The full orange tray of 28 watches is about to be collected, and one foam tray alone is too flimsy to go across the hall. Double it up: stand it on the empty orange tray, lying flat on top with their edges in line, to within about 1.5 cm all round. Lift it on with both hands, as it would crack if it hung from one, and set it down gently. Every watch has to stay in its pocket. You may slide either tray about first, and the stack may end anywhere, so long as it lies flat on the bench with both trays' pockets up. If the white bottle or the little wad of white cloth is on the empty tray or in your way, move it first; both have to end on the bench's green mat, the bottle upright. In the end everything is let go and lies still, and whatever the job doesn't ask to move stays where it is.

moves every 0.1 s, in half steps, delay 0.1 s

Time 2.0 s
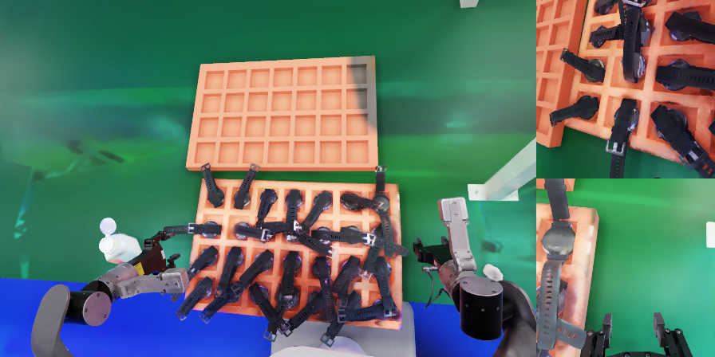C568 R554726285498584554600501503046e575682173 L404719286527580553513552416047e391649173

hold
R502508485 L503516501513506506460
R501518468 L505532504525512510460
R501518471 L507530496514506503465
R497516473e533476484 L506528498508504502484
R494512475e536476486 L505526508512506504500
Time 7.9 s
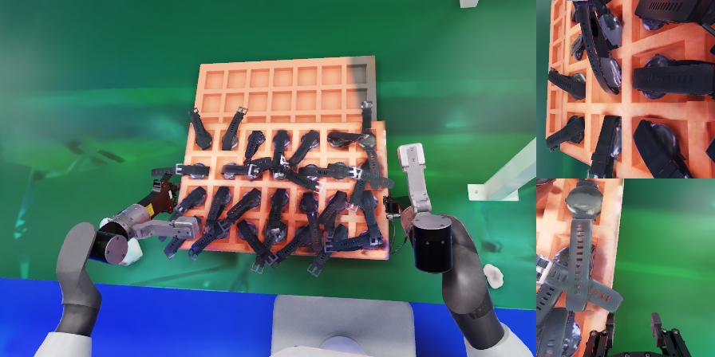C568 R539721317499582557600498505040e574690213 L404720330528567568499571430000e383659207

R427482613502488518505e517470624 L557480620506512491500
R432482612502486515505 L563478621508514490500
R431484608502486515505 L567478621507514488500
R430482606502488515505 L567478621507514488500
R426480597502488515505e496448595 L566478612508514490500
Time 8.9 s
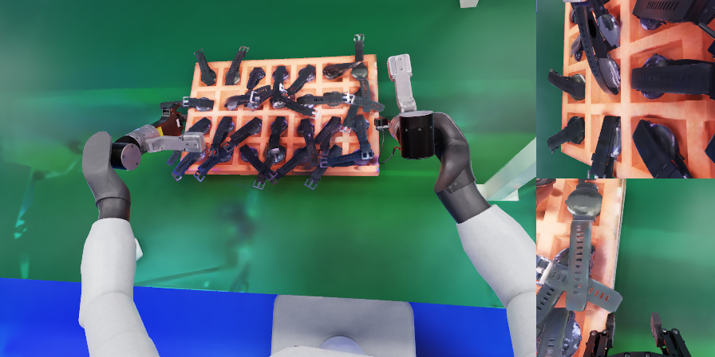C568 R539723364498582558600499505040e575673254 L403722377528567569499572430000e401664254

R421478524504488517505 L566480541508512490500
R423478516504488514505 L567480531508512490500
R419486507504488514505e491486515 L565486520509512492500
R418490502504488517505e493490512 L565492516507514493500
R422490500502488515505 L569494515506514491500
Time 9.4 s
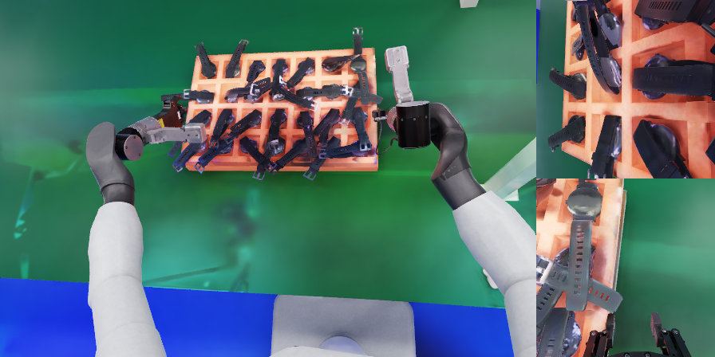C568 R538725368498582558600499505040e574669259 L403724381528567569499572431000e405661261

R425488501502488515505 L572490516505514490500
R425488501501488516505 L569488515505514490500
R422490497499488517505 L565492513505512492500
R439494494497490514505 L550496508500510496500
R457500492495492510505 L535500504495506496500
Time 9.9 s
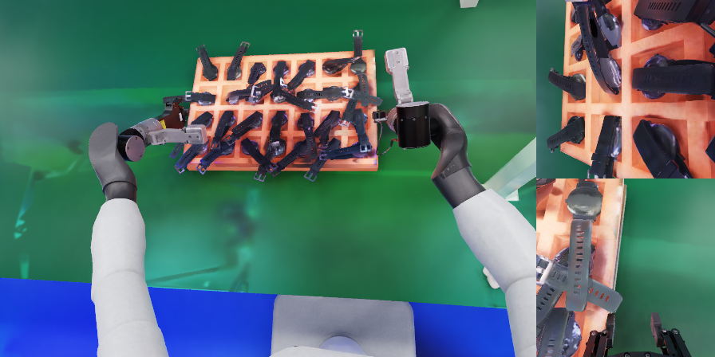C568 R539726368498582557600500505040e574668259 L403725381529567568499571430000e406660263

R455498493496494509505 L537500502498506497500
R452498492498494508505 L538500504500508496500
R452498492498494508505 L538498504501508494500
R452498492499492510505 L538498504502508496500
R452498492499492510505 L538498504502506496500
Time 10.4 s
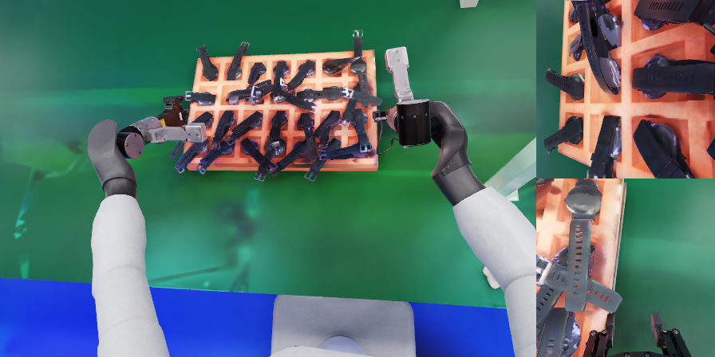C568 R539726368497583555600500505040e573668260 L403726381529568567499570429000e407659264

R452498492499492510500 L538498504502506496500
R452498492499492510500 L538498504502508496500
R452498492499492510500 L537498502501508494500
R452498492499492510500 L537498502501508494500
R452498492499492510500 L537498502501506497500
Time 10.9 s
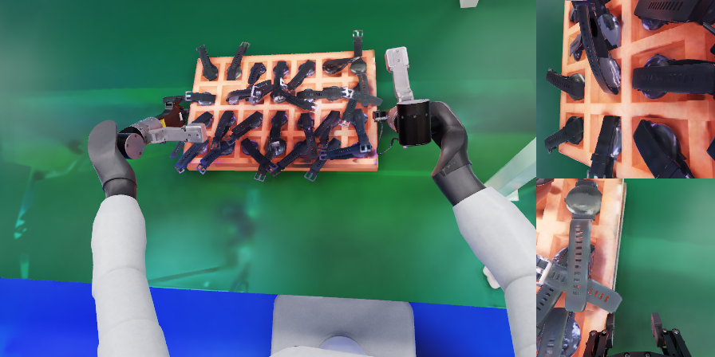C568 R539726368497583555600500505040e573668260 L403726382529568567499570429000e407659264

R452498492499492510500 L537498502501506497500
R452498492499492510500 L538498504501508494500
R452498492499492510500 L538498504501508494500
R452498492499492510500 L537498502502506496500
R452498492499492510500 L537498502501506497500
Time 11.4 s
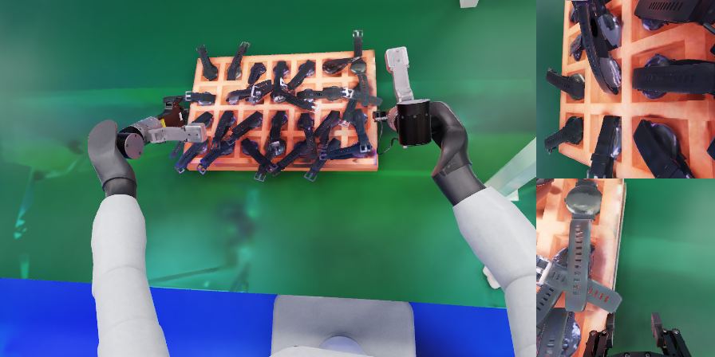C568 R539726368497583555600500505040e574668260 L403726382529568567499570429000e407659264

R452498492499492510500 L539498501500508496500
R452498492499492510500 L537498502501508494500
R452498492499492510500 L537498502501508494500
R452498492499492510500 L537498502502508496500
R452498492499492510500 L537498502501506497500
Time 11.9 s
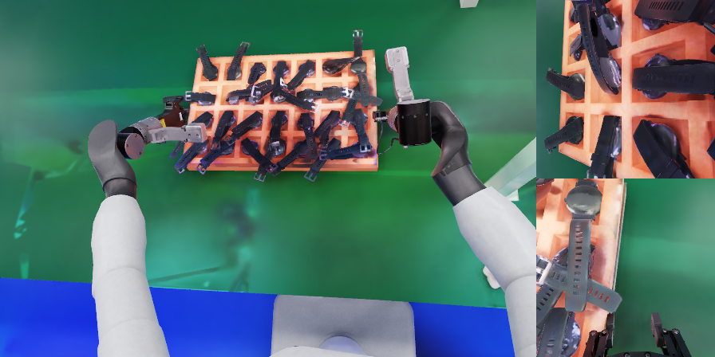C568 R539726368497583555600500505040e574668260 L403726382529568567499570429000e407659264

R452498492499492510500 L537498502501506497500
R452498492499492510500 L539498501501508494500
R452498492499492510500 L537498502501508494500
R452498492498492508500 L537498502501508494500
R452498492498492508500 L537498502501508497500
